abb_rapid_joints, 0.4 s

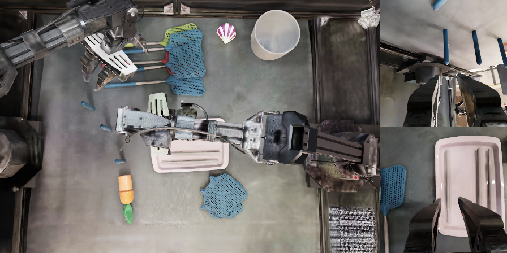R joints -6 53 -48 -6 112 171, 73 -5 72, 3 -48 -88, -100 -5 -1, 25. L joints 39 27 -7 -9 112 -13, 176 206 139, -53 44 -73, -65 -76 1, 26. Camera 0 -9 854, 10 -4 -99, 1 -100 4
T_ROB_R: MoveAbsJ [-6.4,52.9,-47.6,-6.3,112.5,171.0], vmax, fine, tool0;
T_ROB_R: g_MoveTo 24.9;
T_ROB_L: MoveAbsJ [38.8,26.8,-7.3,-8.6,112.1,-12.8], vmax, fine, tool0;
T_ROB_L: g_MoveTo 25.9;

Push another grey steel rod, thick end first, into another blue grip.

T_ROB_R: MoveAbsJ [-6.4,52.6,-47.8,-6.3,112.5,171.1], vmax, fine, tool0;
T_ROB_R: g_MoveTo 25.7;
T_ROB_L: MoveAbsJ [39.2,27.6,-7.4,-9.0,112.6,-12.9], vmax, fine, tool0;
T_ROB_L: g_MoveTo 27.1;
